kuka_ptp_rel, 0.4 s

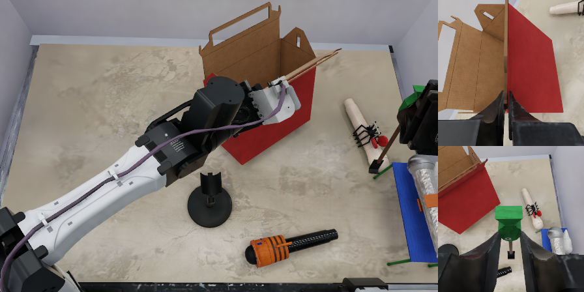R joints 0 66 105 -66 4 2, 275 -307 414, 89 -6 -46, -6 -100 1, 27. L joints -49 100 93 -14 -6 30, 379 -71 282, 69 -63 -36, -72 -50 -49, 2. Camera 13 10 862, 41 -3 -91, 0 -100 3

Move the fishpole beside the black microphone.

R: PTP_REL {A1 -0.32, A2 0.27, A3 0.32, A4 -0.36, A5 -0.56, A6 0.26}
R: GRIP(9.2)
L: PTP_REL {A1 -9.39, A2 -0.32, A3 -8.05, A4 10.96, A5 -11.97, A6 13.07}
L: GRIP(0.0)
